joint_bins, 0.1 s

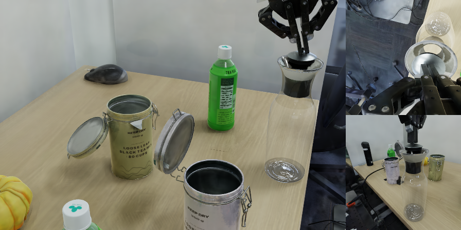R joints -20 -28 -4 -139 -21 103 61, 300 -228 282, -25 -23 -94, 94 15 -29, 6. Camera 293 533 542, 27 -83 -48, -95 -31 0

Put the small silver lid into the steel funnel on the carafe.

128 129 128 127 128 130 129 0
